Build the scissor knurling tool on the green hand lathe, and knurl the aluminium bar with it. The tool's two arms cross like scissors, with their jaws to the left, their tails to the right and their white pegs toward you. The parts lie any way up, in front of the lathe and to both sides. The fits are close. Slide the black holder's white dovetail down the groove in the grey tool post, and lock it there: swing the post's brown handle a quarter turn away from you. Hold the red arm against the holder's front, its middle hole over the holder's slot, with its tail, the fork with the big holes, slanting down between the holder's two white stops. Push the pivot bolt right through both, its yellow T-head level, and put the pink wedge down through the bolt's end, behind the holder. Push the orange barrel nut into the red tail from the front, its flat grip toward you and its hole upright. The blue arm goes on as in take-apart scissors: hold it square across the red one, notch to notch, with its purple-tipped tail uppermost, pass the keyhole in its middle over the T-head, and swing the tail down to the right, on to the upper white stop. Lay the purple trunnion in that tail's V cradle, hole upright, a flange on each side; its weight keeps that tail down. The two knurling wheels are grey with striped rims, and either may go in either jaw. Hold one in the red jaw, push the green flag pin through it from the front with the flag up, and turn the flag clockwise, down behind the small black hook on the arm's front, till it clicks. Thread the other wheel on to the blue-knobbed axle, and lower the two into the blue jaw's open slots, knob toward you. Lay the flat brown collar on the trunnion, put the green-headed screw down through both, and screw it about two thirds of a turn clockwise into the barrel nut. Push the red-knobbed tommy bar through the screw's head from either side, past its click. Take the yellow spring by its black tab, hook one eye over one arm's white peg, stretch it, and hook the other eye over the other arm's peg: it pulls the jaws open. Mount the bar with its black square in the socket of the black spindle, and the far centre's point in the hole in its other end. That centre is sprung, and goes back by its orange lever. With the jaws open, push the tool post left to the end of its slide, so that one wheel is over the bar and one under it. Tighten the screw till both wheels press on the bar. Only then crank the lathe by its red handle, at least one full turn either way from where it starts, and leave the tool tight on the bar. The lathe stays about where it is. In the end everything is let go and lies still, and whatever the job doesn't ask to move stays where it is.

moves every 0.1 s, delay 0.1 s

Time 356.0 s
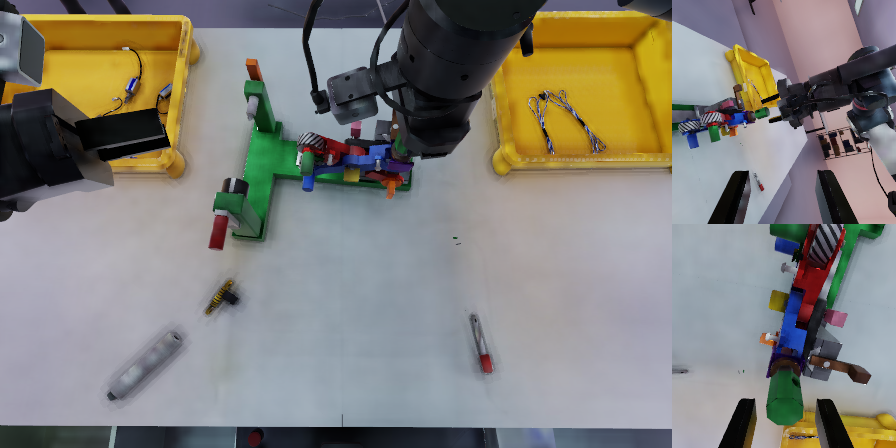C573 R525603308496600501485498599040e584536276 L468573293591522536534411469045e383546212

R500504500
R500504500
R501504500
R500504500
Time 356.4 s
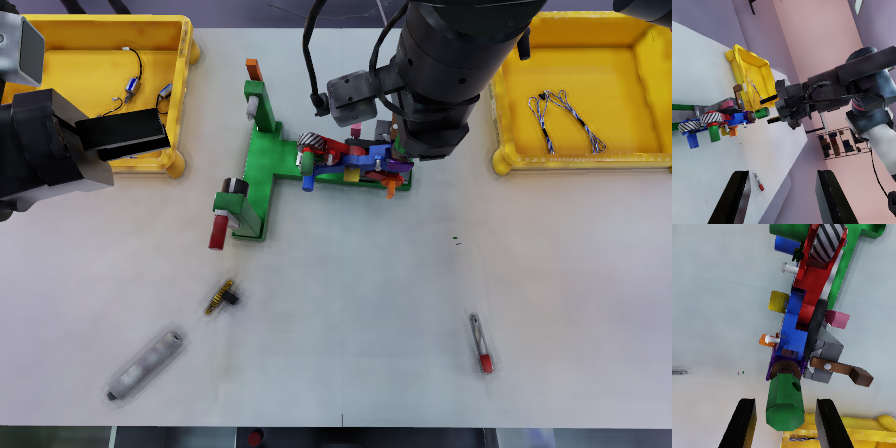C573 R525604308496600501485498599040e584536276 L468573293591522536534411469045e383546212

R500503500
R500502499
hold
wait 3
R500500500501500500460
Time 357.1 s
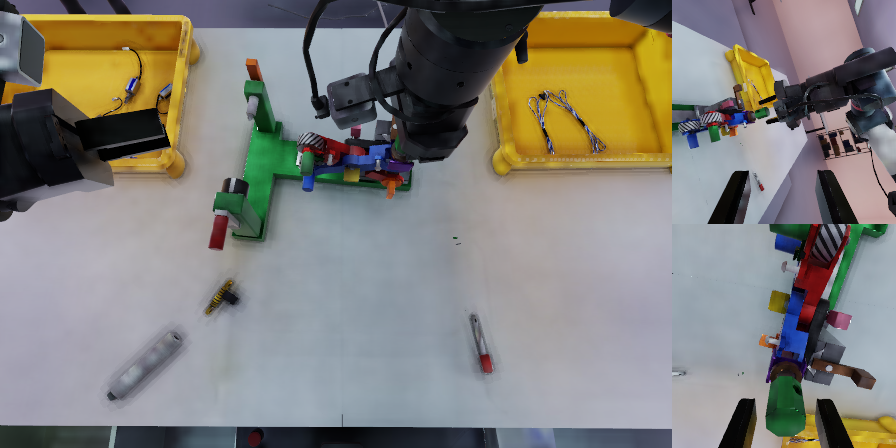C573 R525605308496600501485498599040e584537276 L468573293591522536534411469045e383546212

R500500500501500500460
R501500500500500500475
R501500500500500499475
R501500500500500499475
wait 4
R500500500499522500490
R500500500498543501490
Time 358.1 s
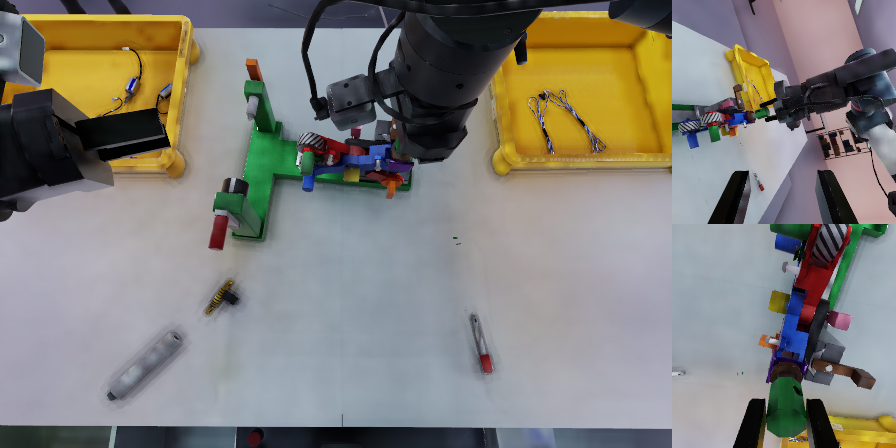C573 R525605308497600502500498600026e584537276 L468573293591522536534411469045e383546212

R500501500498547501490
R500502500499547501490
R500503501499546501490
R500502501499546501490
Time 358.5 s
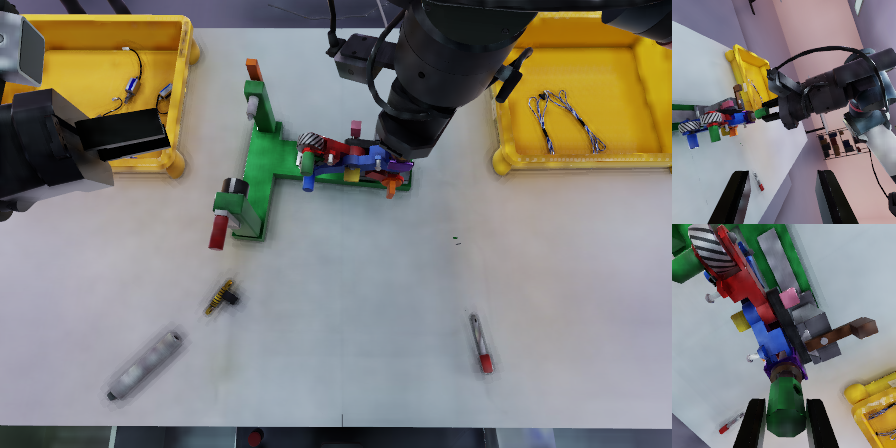C573 R525605308497600502567501574026e583540275 L468573293591522536534411469045e383546212

R500501501499547501490
R500501501499547501490
R501501501499547501490
R501500501499547501490e501500500
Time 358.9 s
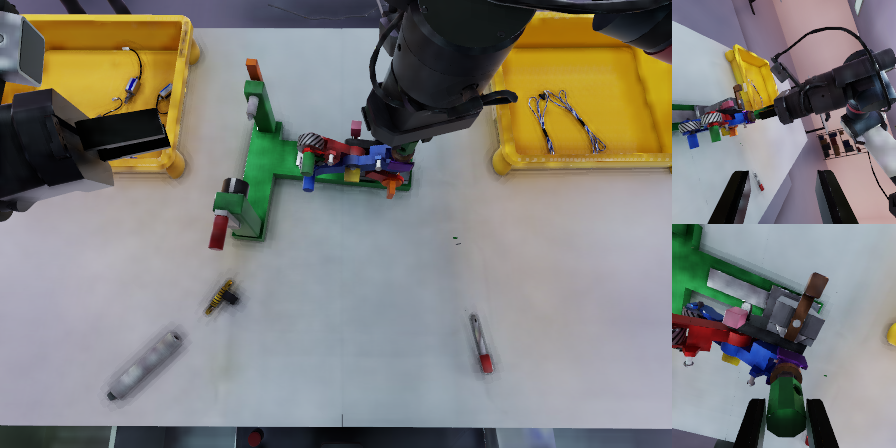C573 R525605308497600502598503518026e583542275 L468573293591522536534411469045e383546212

R501500501499547501490e501498500
R501500501498547501490
R501500501498547501490
R500500501499547501490
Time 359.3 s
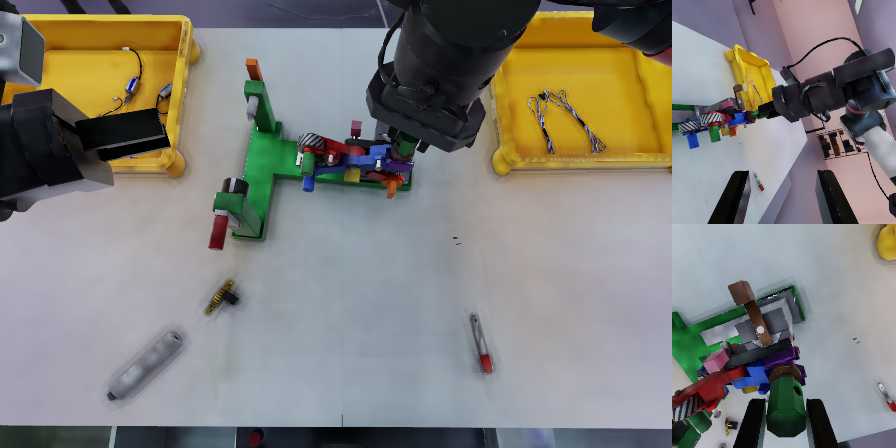C573 R525605308496600501579504439026e583543274 L468573293591522536534411469045e383546212

R500501501499547501490
R500502500498547501490e501499500
R500502500498547501490e501497501
R501500501499546501490
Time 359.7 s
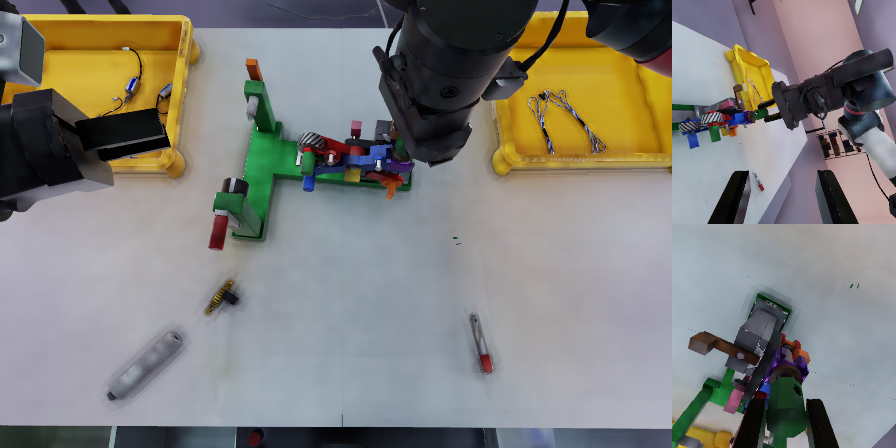C573 R525606308496600501526502404026e583545274 L468573293591522536534411469045e383546212

R500500501499547501490
R500501500498547501490
R500502500498547501490
R500502501499547501490e501499500
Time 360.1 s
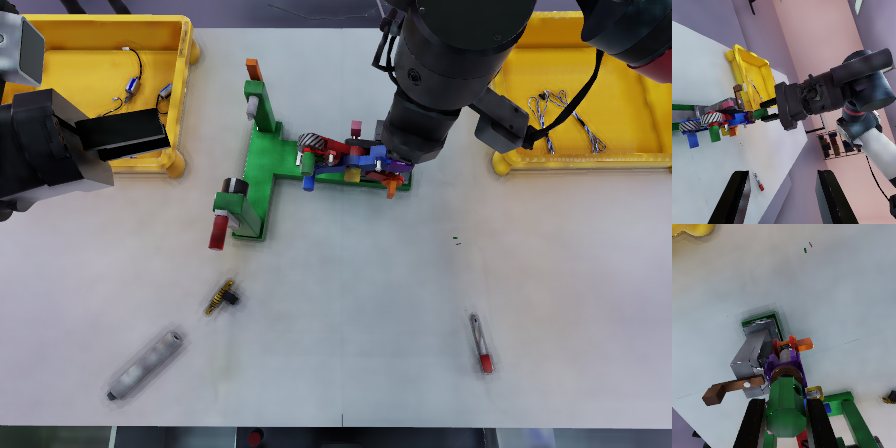C573 R525606308496600501446499416026e582546273 L468573293591522536534411469045e383546212

R500501501499547501490e501497501
R500500501499546501490
R500500501499525501490
R500500501500505500490
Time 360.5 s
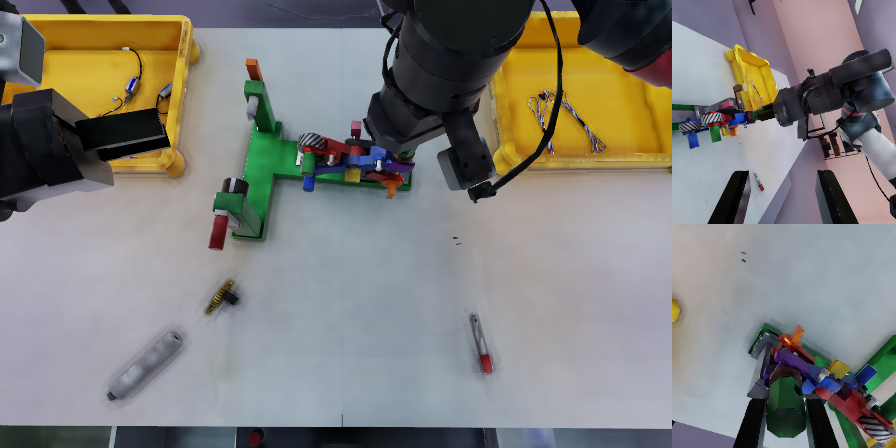C573 R525607308496600501409497458026e582547273 L468573293591522536534411469045e383546212

hold
hold
R500500500
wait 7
R500500500500500500516
R500500500500500500516
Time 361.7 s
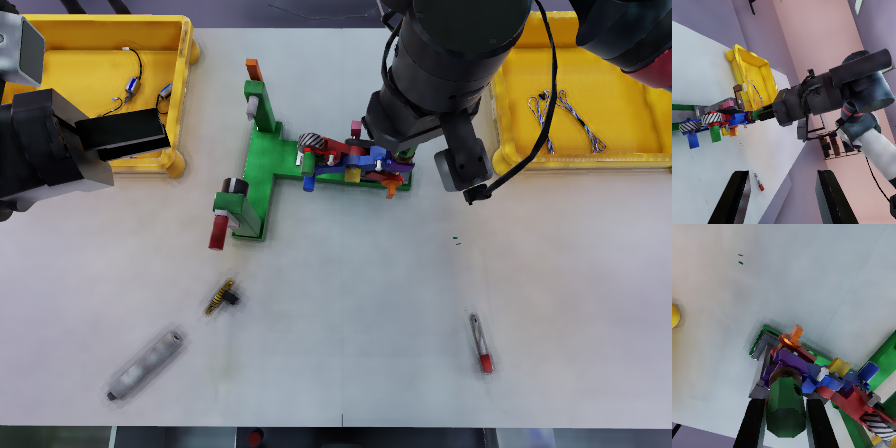C573 R525607308497600502408498460027e582547273 L468573293591522536534411469045e383546212

R500500500499500500513
hold
R498499499
R498499499
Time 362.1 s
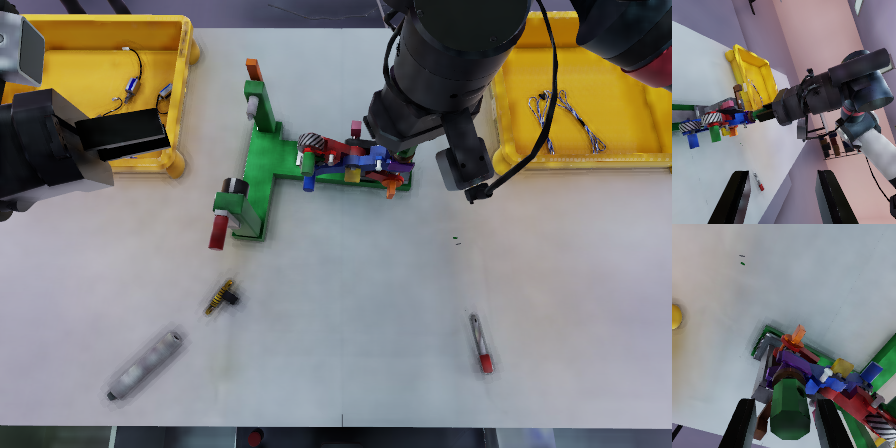C573 R526607308497600501408498461040e582546274 L468573293591522536534411469045e383546212

hold
R499476500
R500453500
R500466503
R500491502e504488503
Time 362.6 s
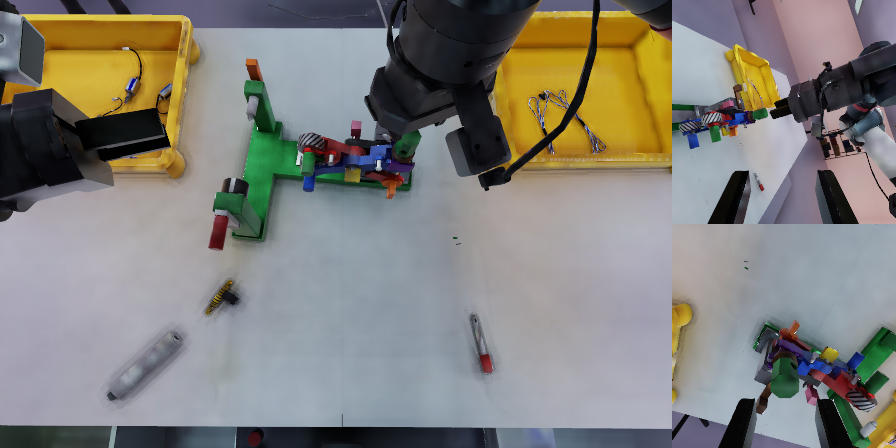C573 R525595308497600501408498460040e582543275 L468573293591522536534411469045e383546212

Re503493501
R502499501
hold
hold
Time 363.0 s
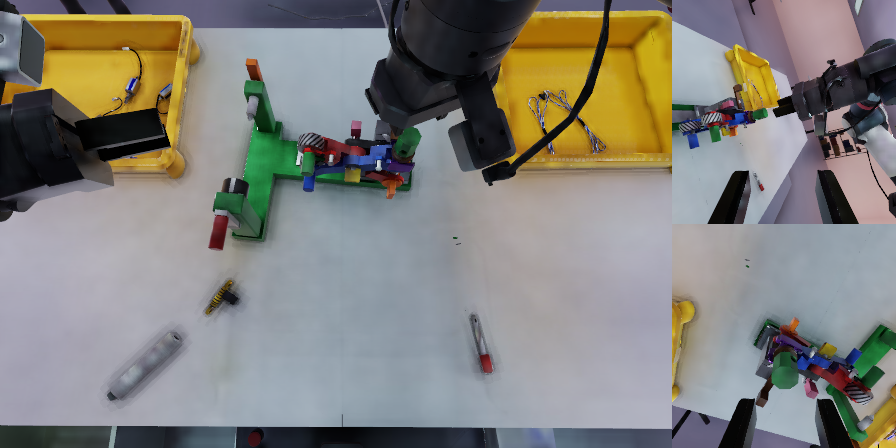C573 R525595308497600501408497460040e583540276 L468573293591522536534411469045e383546212

hold
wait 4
R506490500
R513479500
R509484502
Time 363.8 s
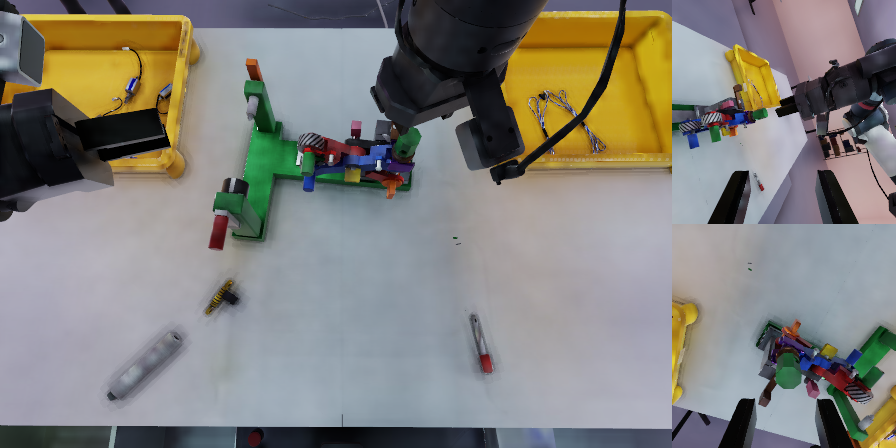C573 R528591307497600500408497460040e584539275 L468573293591522536534411469045e383546212

R502494501e505489501
Re503491501
R501498501
hold
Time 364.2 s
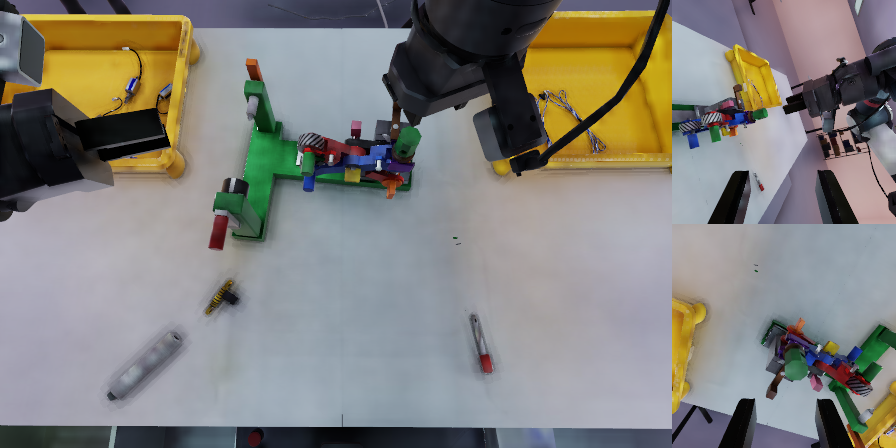C573 R529590308497600501408498460040e586536275 L468573293591522536534411469045e383546212

hold
R500501500e501500500
R501503500500498500500e501501499
R502505499500496500500e502503498
R503508497500494500500e503506497
R504510496500492500500e504507496
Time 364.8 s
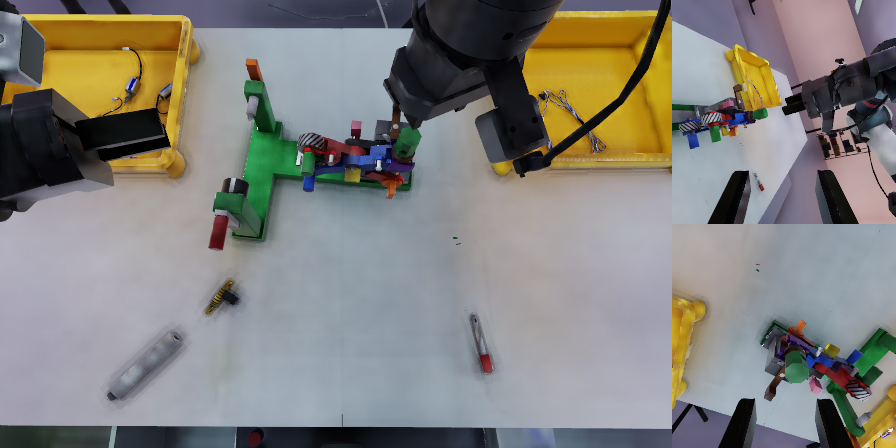C573 R529591307497600501410498456040e586537275 L468573293591522536534411469045e383546212

R505512495500491499500e504509496
R506514495500490499500e505510495
R506516493499488500500e505511494
R507518492499486500500e506513492
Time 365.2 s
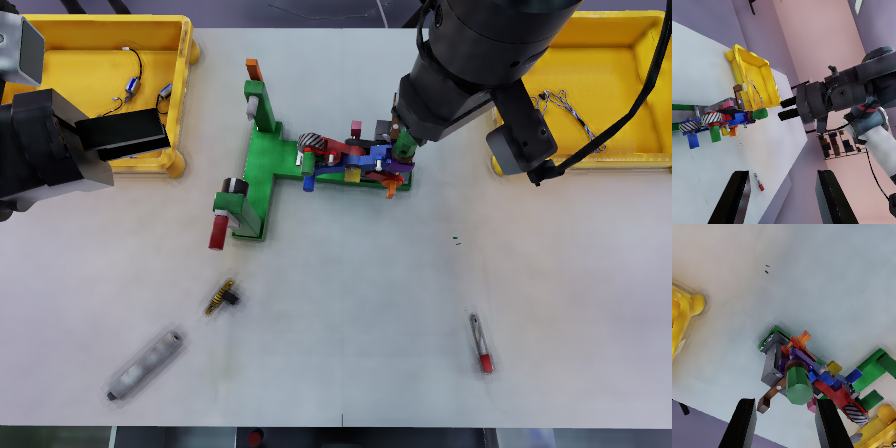C573 R531596305498600500418498443040e588540273 L468573293591522536534411469045e383546212

R508519491500485499500e507514491
R508520489500484499500e507514490
R508521488499482500500e507515489
R509522487499481500500e508516488
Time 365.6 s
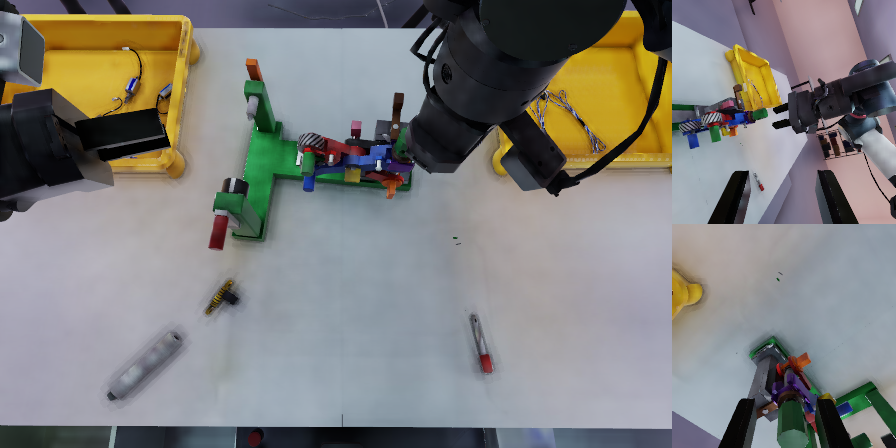C573 R535605301499600499438499422040e591547269 L468573293591522536534411469045e383546212

R510522485499481500500e508516487
R510522484499480500500e508516485
R510523483499479500500e508516485
R510523482499479500500e508516483
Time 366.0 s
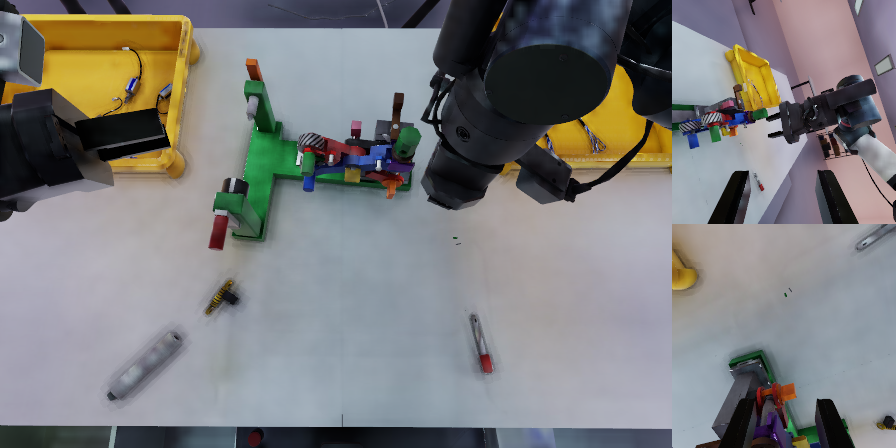C573 R539614294499600498466498406040e594553263 L468573293591522536534411469045e383546212

R510522481499478500500e508516482
R510521479499477500500e508515481
R510521478499477500500e508514480
R510521478498477501500e508514479
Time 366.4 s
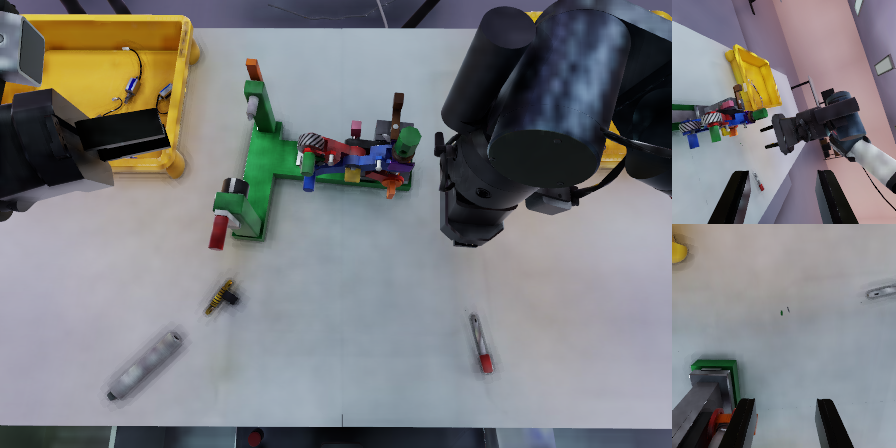C573 R543623286500600497501497400040e598560255 L468573293591522536534411469045e383546212

R510520477498477501500e508513478
R510518476499477501500e508512477
R510517476499477501500e508511476
R510516476499477500500e507510476
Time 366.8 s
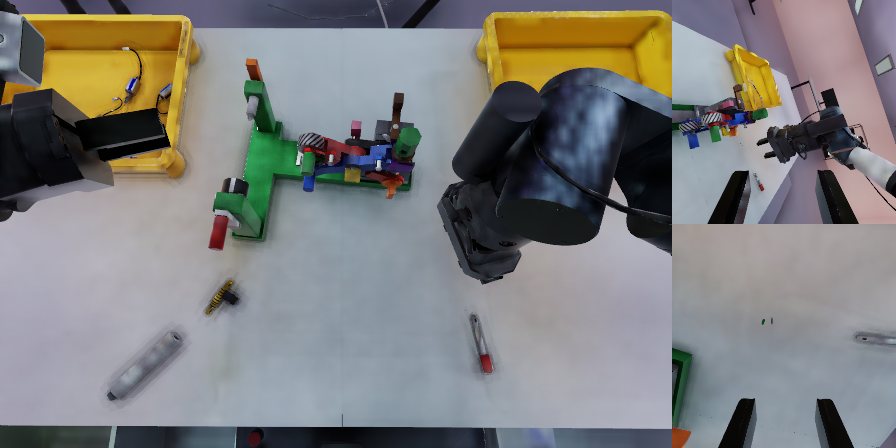C573 R546630278500600496533496406040e601564247 L468573293591522536534411469045e383546212

R509515475499477501500e507509475
R508514475499477501500e507508474
R509513475499478501500e506507475
R508511475499478501500e506506475
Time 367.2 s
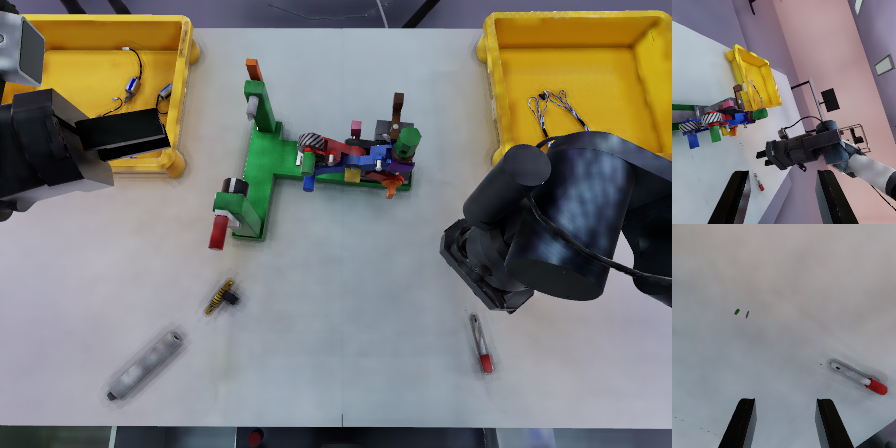C573 R550635269501600495564496424040e603568237 L468573293591522536534411469045e383546212

R508510476499479501500e506504475
R508509477499479501500e505503476
R508507477499480500500e505502476
R507506477500481500500e504501477
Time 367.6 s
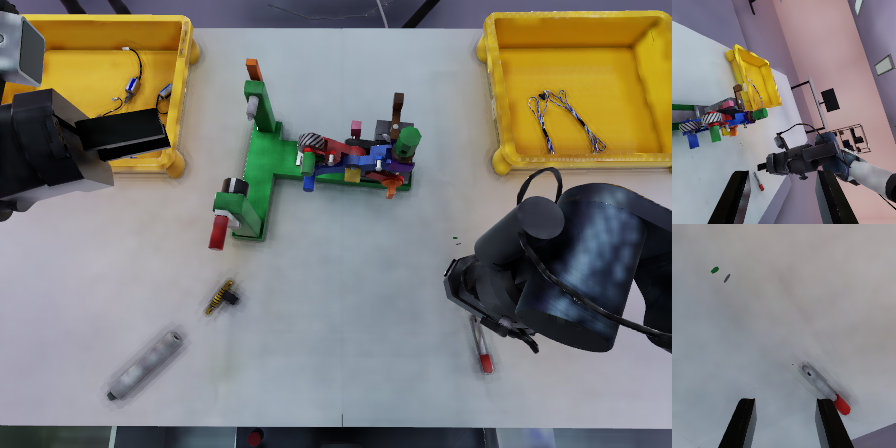C573 R553639259501600495586496449040e606570227 L468573293591522536534411469045e383546212

R507505478500481501500e504500477
R507504480499482501500e504499478
R507504481499484500500e503499480
R505503482499485500500e502499482
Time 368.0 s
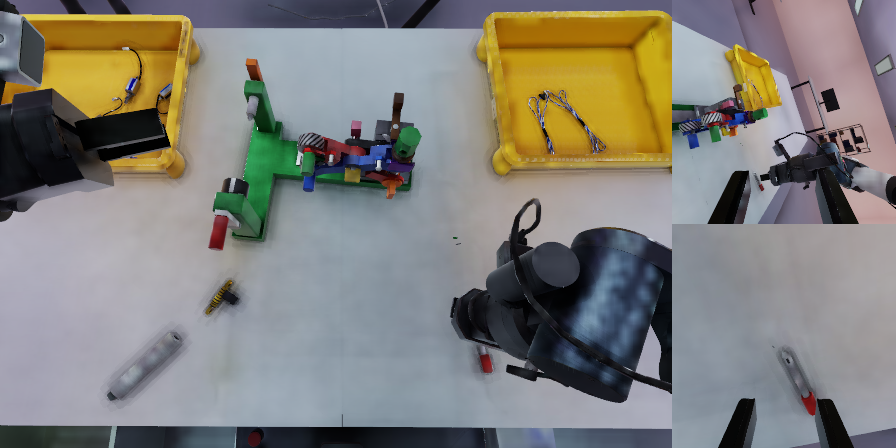C573 R556641251502600495597497476040e607570218 L468573293591522536534411469045e383546212

R504502483499486501500e502498483
R504501486500487501500e502498484
R505501487500488500500e502498485
R504501488499490500500e501498487
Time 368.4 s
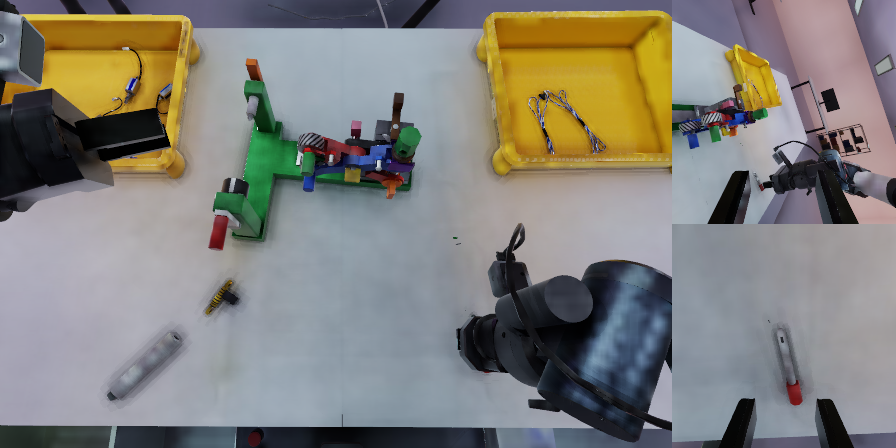C573 R558642244502600495600498500040e608569210 L468573293591522536534411469045e383546212

R503500489499491500500e501498489
R503500491500493500500e501498491
R502500493500495500500e501498493
R502500495500496500500e500499495
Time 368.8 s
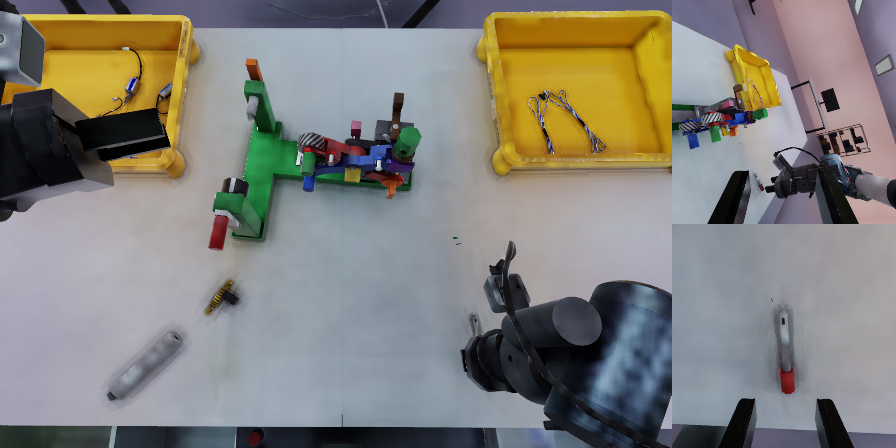C573 R559642240503600495599498511040e608569206 L468573293591522536534411469045e383546212

R501500497e500499497
Re500500499
hold
hold
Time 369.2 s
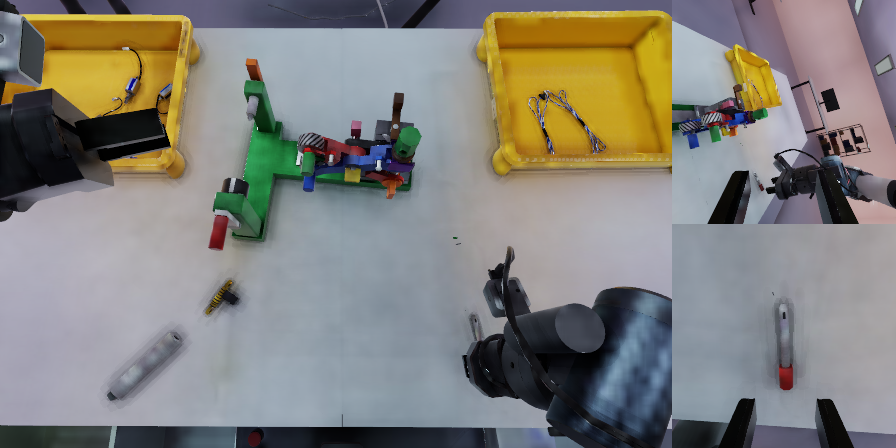C573 R559642240503600495599498512040e608568205 L468573293591522536534411469045e383546212

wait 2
R501504499500499500489
R501508499500498500489
R502509498500498500494
R501508499
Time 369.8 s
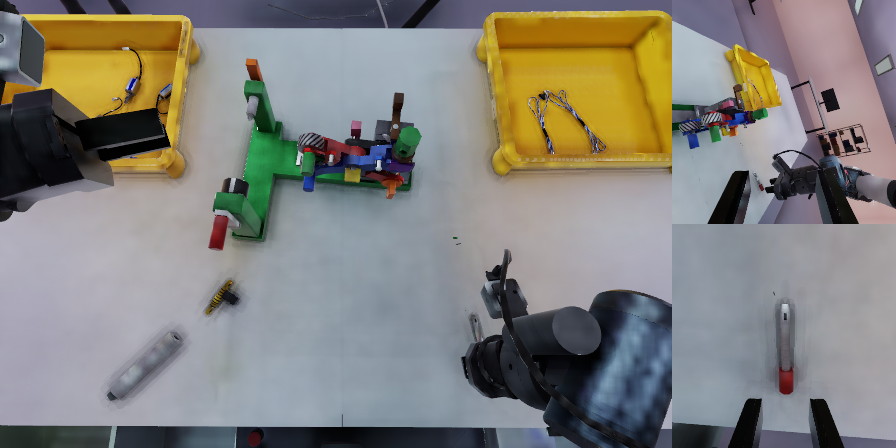C573 R559644240503600495599498514031e608568205 L468573293591522536534411469045e383546212

R501507498
R500507499
R500507499
R500506499
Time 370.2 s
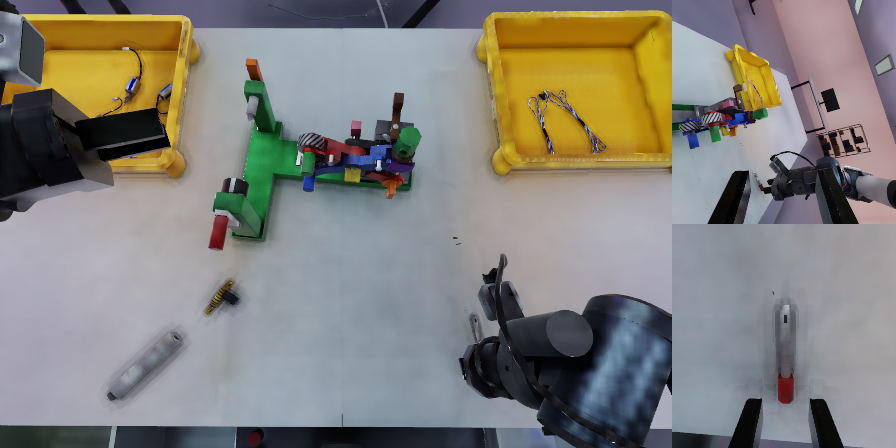C573 R559646239503600495599498515030e608568205 L468573293591522536534411469045e383546212

R500505499
R500504499
R500504500
R500504500
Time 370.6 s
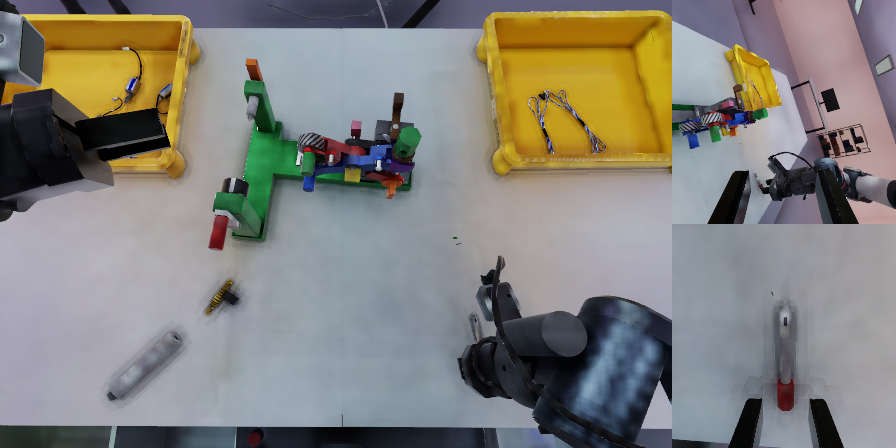C573 R559648239503600495599498515030e608569204 L468573293591522536534411469045e383546212

R500504500
R500503500
R500503500
R500503500
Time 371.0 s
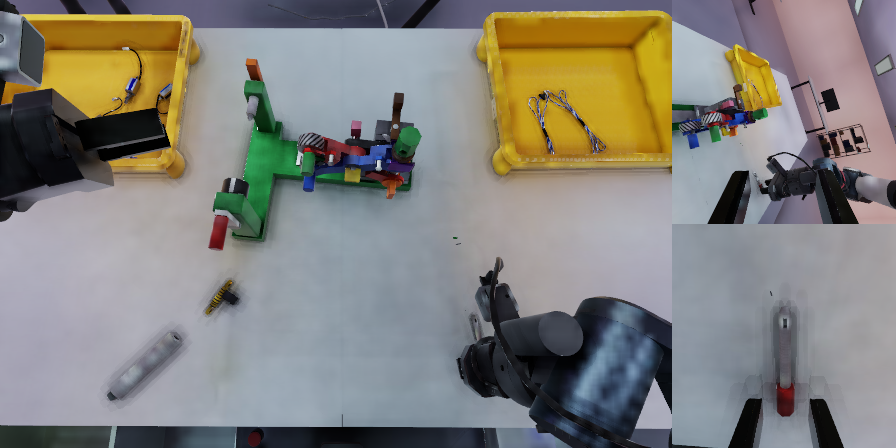C573 R560650239503600495599498515030e607569204 L468573293591522536534411469045e383546212

R500503500
R500503500
R500503500
R500503500
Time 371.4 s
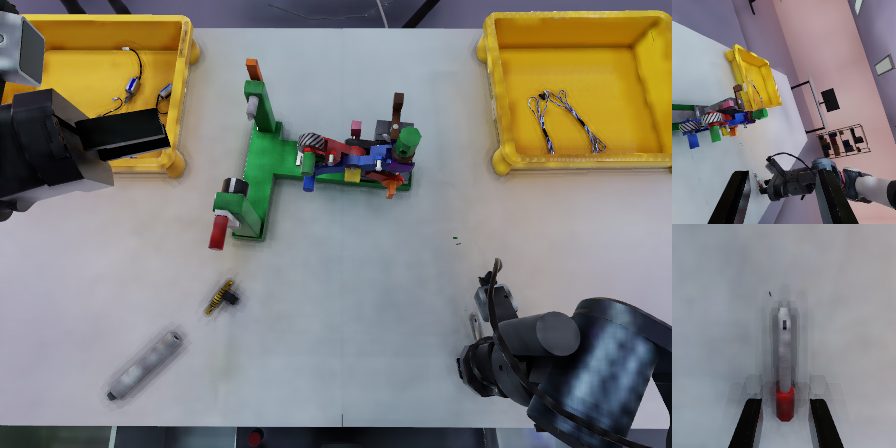C573 R560651239503600495599498515030e607569204 L468573293591522536534411469045e383546212

R500503500
R499503500
R499503500
R500502500
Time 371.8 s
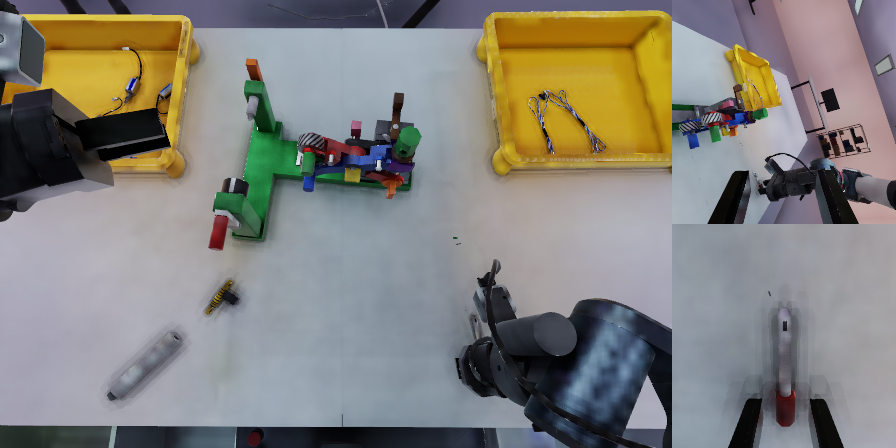C573 R560652239503600495599498515030e607570204 L468573293591522536534411469045e383546212

hold
hold
hold
hold
R500500501500500500470
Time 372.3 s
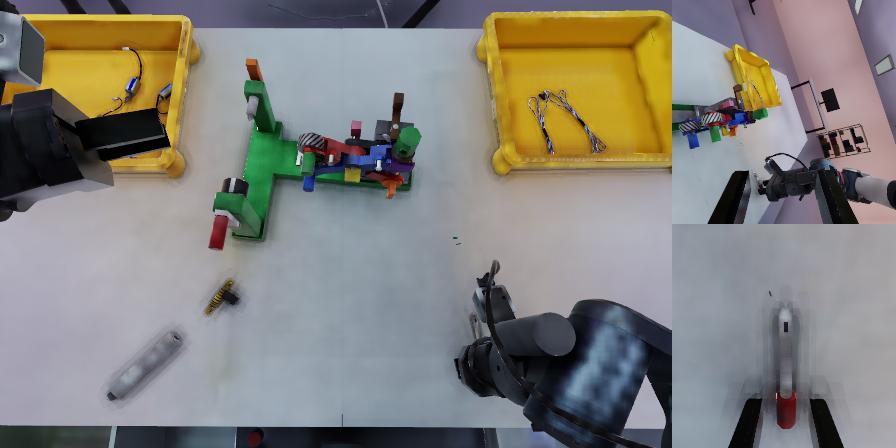C573 R560652239503600495599498515030e607570204 L468573293591522536534411469045e383546212

R500500500500500500470
R500500500500500500485
R500500500500500500488
R500500500500500500488
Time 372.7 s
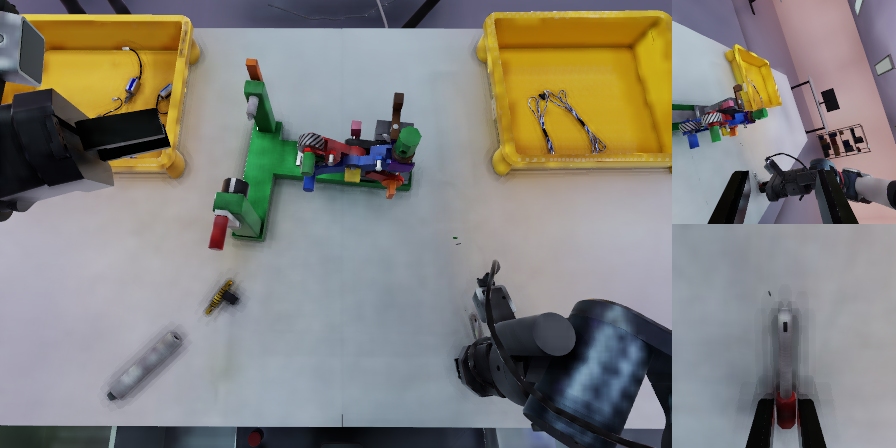C573 R560652239503600495599498515013e607569205 L468573293591522536534411469045e383546212

R500500500500500500488
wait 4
R511491546513499498490e506496514
R531453645543495495490e519483542
R525457619535496496490e516485534
R519422628540494495490e515479539
R511442587528495497490e510484527
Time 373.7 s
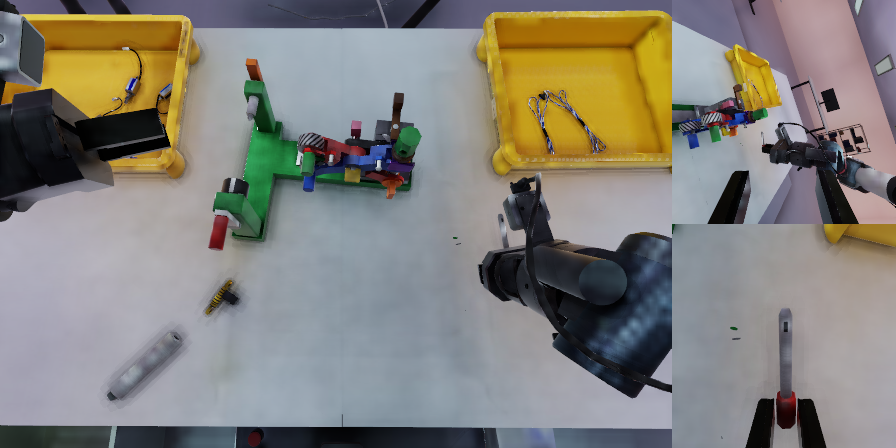C573 R569636282507591540598485516013e612564216 L468573293591522536534411469045e383546212

R507437573525495497490e508484522
R502468533512497499490e504491511
R501484516506499500490
hold
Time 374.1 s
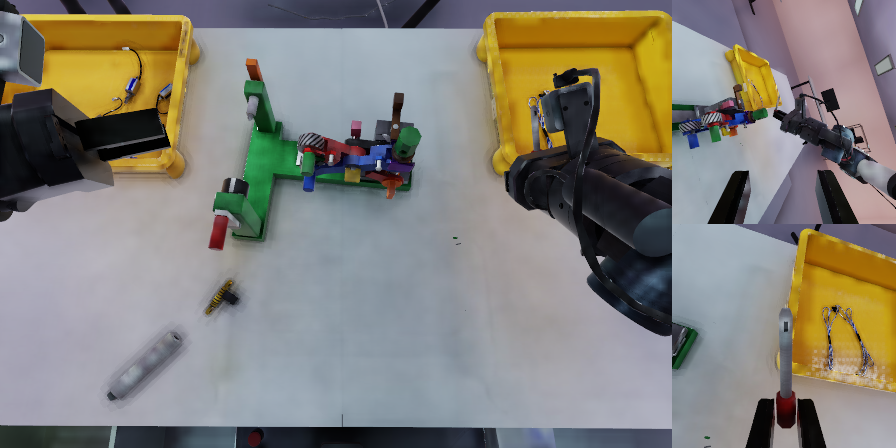C573 R571617307507576565596478516013e615559224 L468573293591522536534411469045e383546212

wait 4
R499500501e499501501
R496497507503498499490e499501503
R492493516506494499490e499500506
R488489524509491499490e499499509
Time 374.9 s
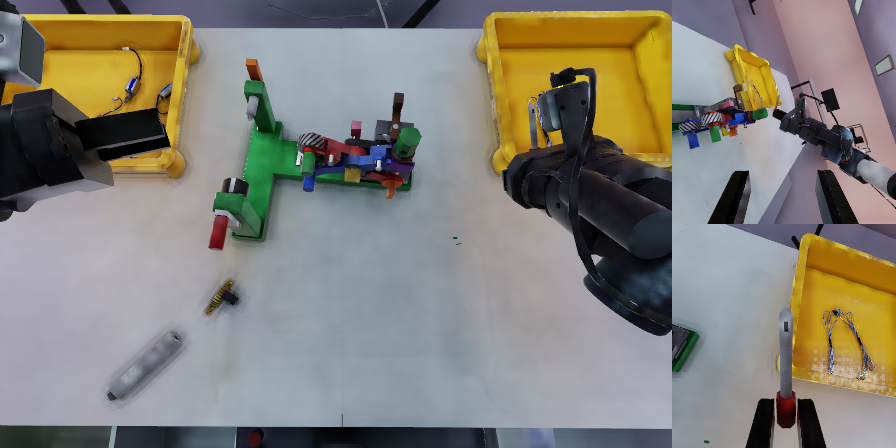C573 R569616310504573568595477519013e615559225 L468573293591522536534411469045e383546212

R486485530511489497490e499498513
R481482534513486496490e498497516
R477479537515484496490e498497517
R473476536517482494490e497496518
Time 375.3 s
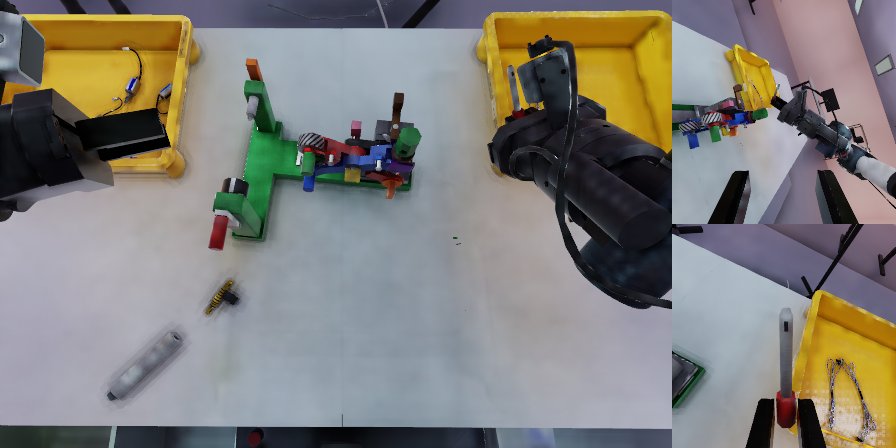C573 R563610322494561579590469531013e614558230 L468573293591522536534411469045e383546212

R469474534518479493490e497494519
R466474531517476491490e497493520
R465474526517475489490e496492521
R462476520518474488490e496491522
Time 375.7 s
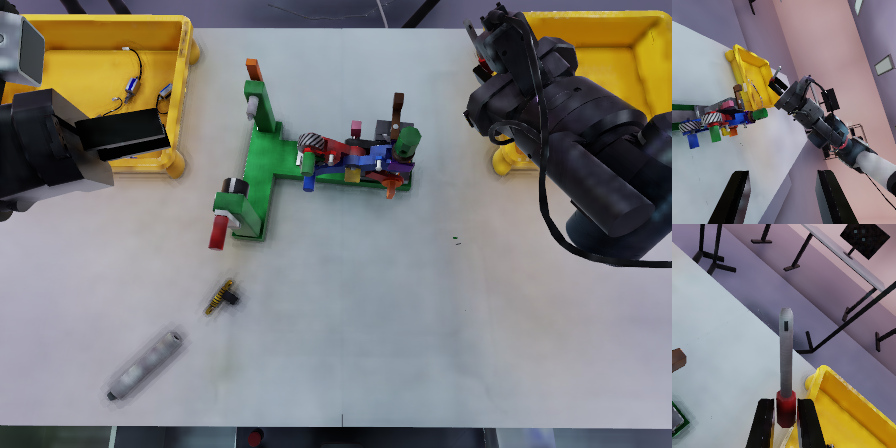C573 R547599336469539586568446549013e613556239 L468573293591522536534411469045e383546212

R462481514517473486490e495489522
R464486508516472484490e495488522
R467491503515472483490e495488521
R472498498513472482490e495487520
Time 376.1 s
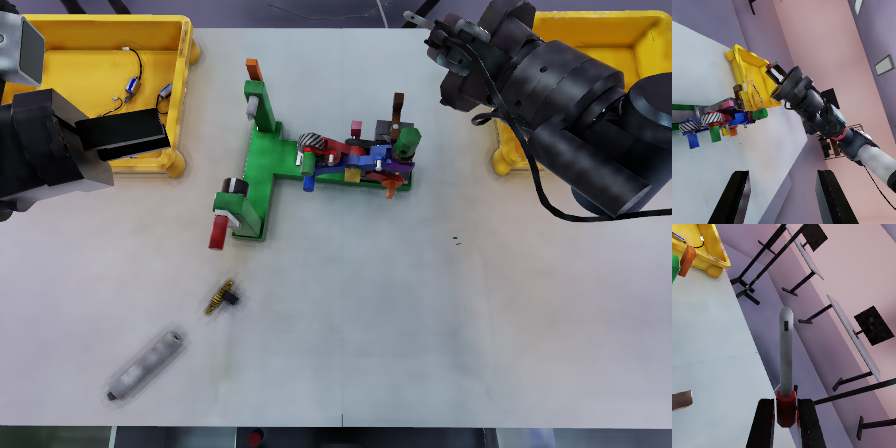C573 R531593339441530575530422555013e611551247 L468573293591522536534411469045e383546212

R478503495512473481490e495486518
R486508493510475480490e495486517
R493513491508476480490e495485516
R501514491507477480490e495486514
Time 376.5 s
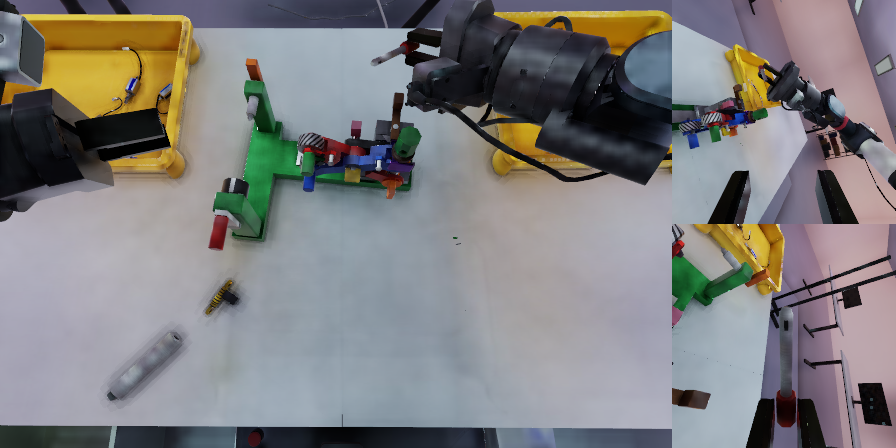C573 R524598335426541553484412545013e609546254 L468573293591522536534411469045e383546212

R507515492505480481490e496487512
R512515494504483482490e496488511
R514513495503485484490e496489509
R515511497502488486490e497490508
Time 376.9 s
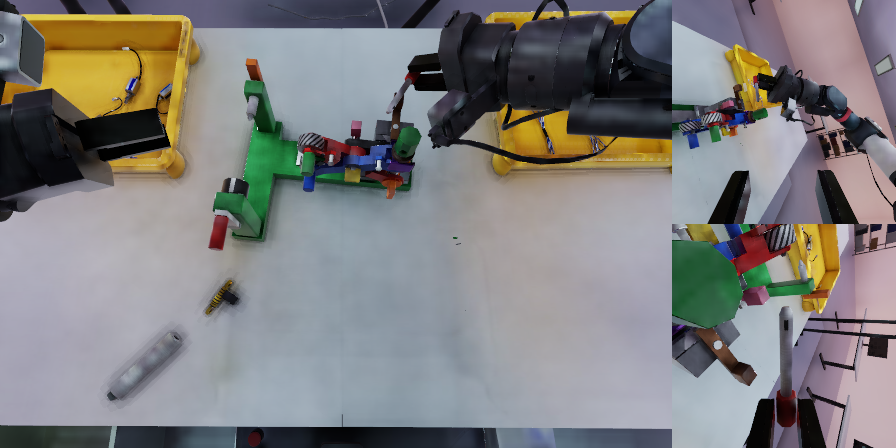C573 R529605331427558535451419532013e607541258 L468573293591522536534411469045e383546212

R514508498501491489490e497491506
R511505499501493492490e498494504
R507502500501496495490e499496502
R502500501e500498501
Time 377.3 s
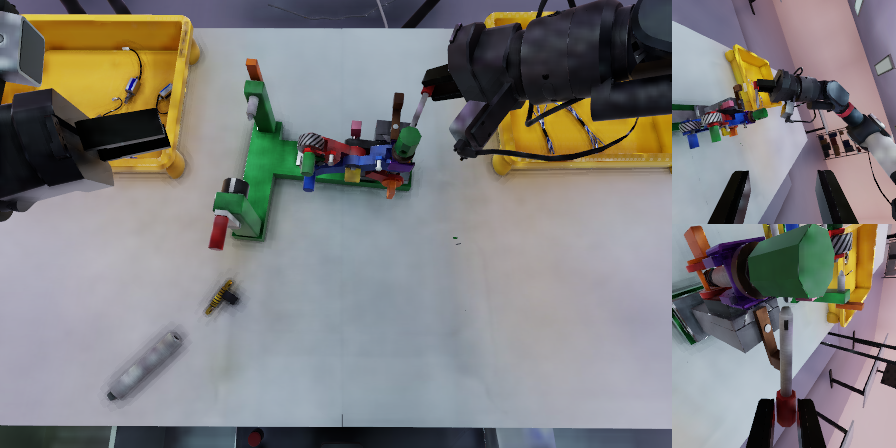C573 R533608330431567528438426526013e606539260 L468573293591522536534411469045e383546212

hold
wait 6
R499500499500500500506
R498500498
R498499498
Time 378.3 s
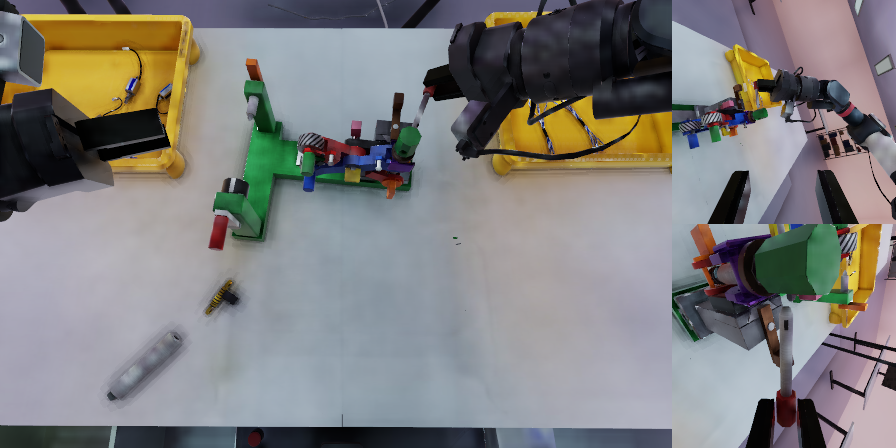C573 R533608330432567528437426525013e606538261 L468573293591522536534411469045e383546212

R499499499
R499500499501500501500
R498500498
R499500497
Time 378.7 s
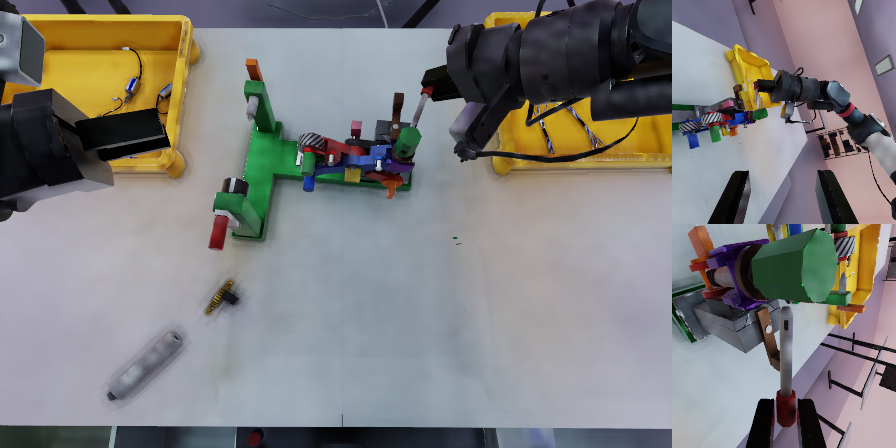C573 R533608329431567529438426524013e607538260 L468573293591522536534411469045e383546212

R500500497
R500501497
R500501496
R500501497
